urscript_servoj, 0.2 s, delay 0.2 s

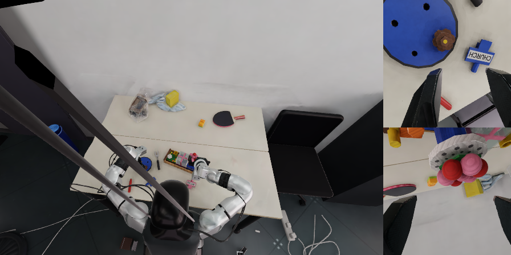R joints -99 -70 88 -29 -42 5 51, 345 -73 154, 74 20 -64, -4 97 25, 75. L joints -82 70 -61 17 -30 82 -71, 285 235 97, 1 -28 -96, -46 -85 25, 44. Camera -119 -57 1012, 62 3 -79, 8 -100 3
servoj([-1.7328, -1.2255, 1.5421, -0.5011, -0.7372, 0.0835, 0.8896]) # right
rq_move(24) # right
servoj([-1.4386, 1.2146, -1.0612, 0.2982, -0.5156, 1.4365, -1.2337]) # left
rq_move(118) # left

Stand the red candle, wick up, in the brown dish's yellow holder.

servoj([-1.6003, -1.4037, 1.3676, -0.3892, -0.0635, 0.0598, 0.6663]) # right
rq_move(21) # right
servoj([-1.5449, 1.0031, -1.6088, 0.6836, -0.3580, 1.5936, -1.4248]) # left
rq_move(120) # left
